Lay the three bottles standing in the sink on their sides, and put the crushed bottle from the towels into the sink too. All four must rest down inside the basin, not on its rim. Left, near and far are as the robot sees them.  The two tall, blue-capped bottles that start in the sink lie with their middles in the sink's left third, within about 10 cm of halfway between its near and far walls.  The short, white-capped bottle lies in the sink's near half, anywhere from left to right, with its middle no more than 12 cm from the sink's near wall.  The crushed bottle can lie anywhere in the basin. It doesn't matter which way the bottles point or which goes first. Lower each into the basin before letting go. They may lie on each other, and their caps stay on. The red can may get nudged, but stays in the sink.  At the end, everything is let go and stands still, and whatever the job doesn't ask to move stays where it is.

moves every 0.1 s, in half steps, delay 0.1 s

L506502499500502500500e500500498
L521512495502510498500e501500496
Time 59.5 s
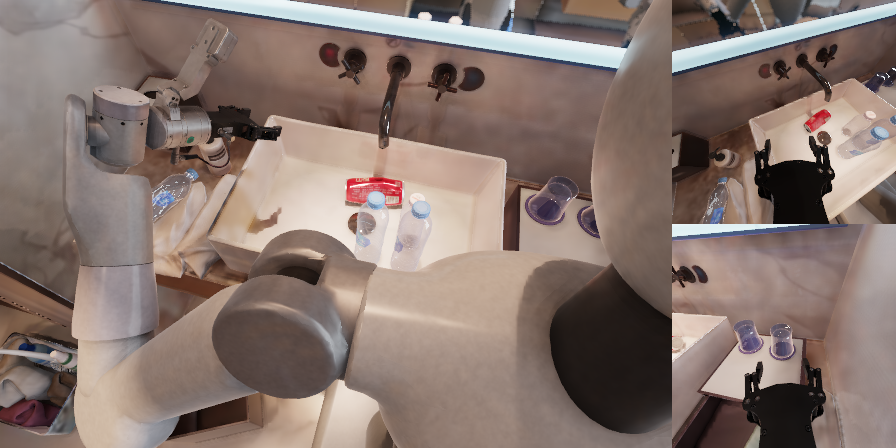C558 R649654332502529596600500498071e603630202 L467619381550556566580500439071e435620269

L543524487503520495500e502500490
L559534477503528491500e503500483
L572540468504534487500e503498479
L581542459505536483500e504498475
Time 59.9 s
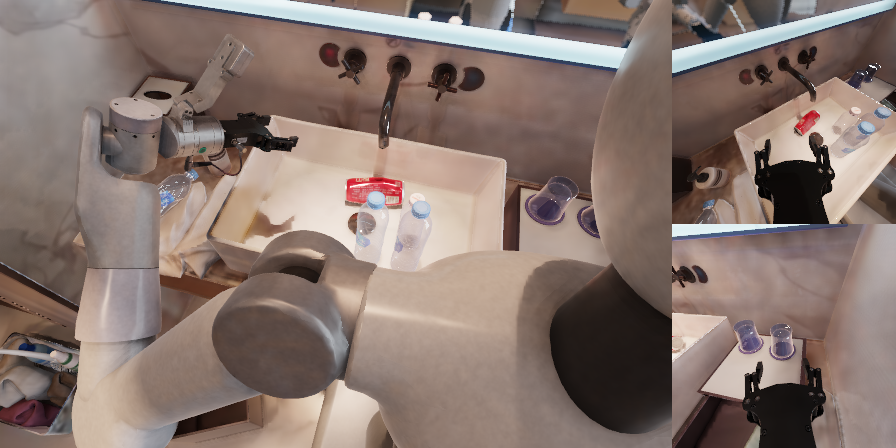C558 R649654332502529596600500498071e603630202 L479624377565550557566499425071e435620267

L585542448507536481500e506498473
L583538438508536476500e506498471
L577532433510534474500e506496471
L568524431510530472500e506496471
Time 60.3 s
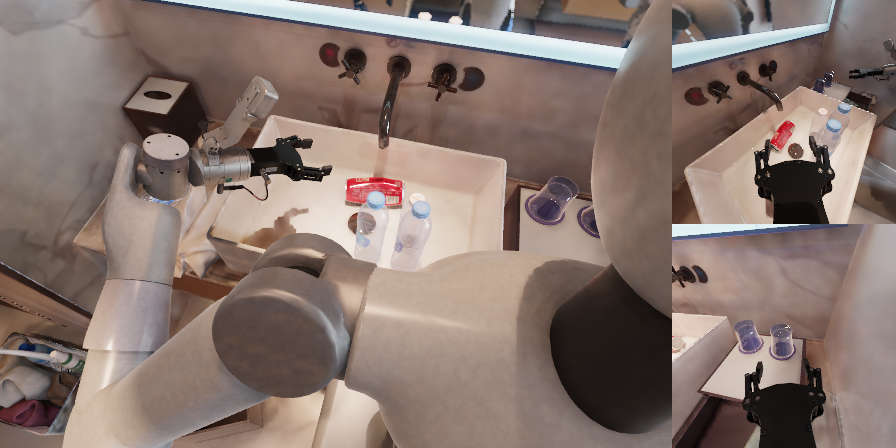C558 R649654332502529596600500498071e603630202 L495629367583536542546498411071e436620262

L558518432510526472500e506494473
L547512436510520472500e504494475
L538508443508514474500e504494475
L527506453507510479500e505494481
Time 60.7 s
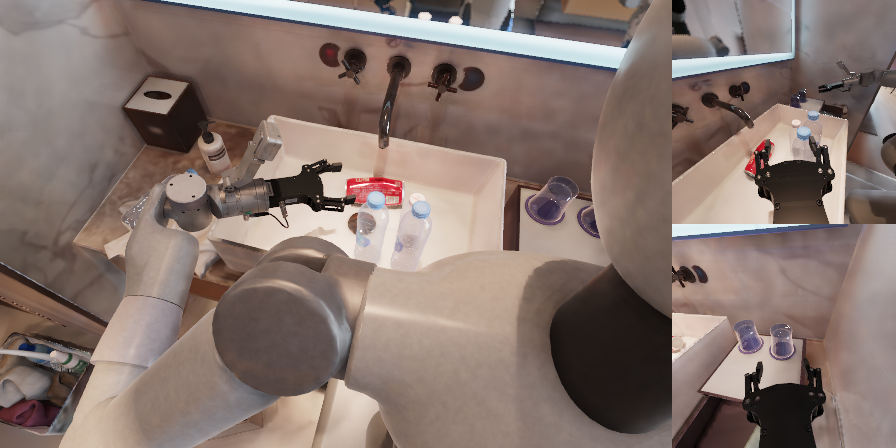C558 R649654332502529596600500498071e603630202 L506631354595514529529499404071e437619257

L519504465506508485500e504496485
L511504478503504491500e503498491
L505502491e501498496
hold
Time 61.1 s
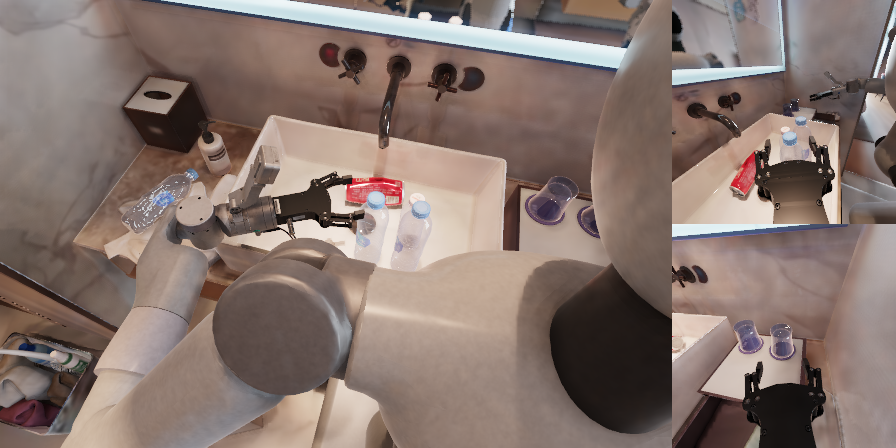C558 R649654332502529596600500498071e603630202 L510632348597504525525500403071e438618254

hold
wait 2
L510506502500500500491
L521512505500500500491
L525512506500500500494e484488517
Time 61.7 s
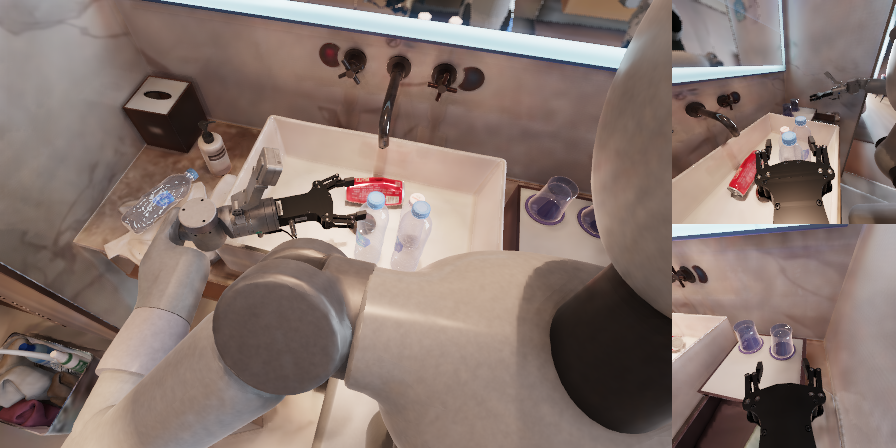C558 R649654332502529596600500498071e603630202 L511633348597504525525500403066e438618255

L521510505e478482518
L522514499500502500491
L523512503500502500491
L521510505500502500494e493498517
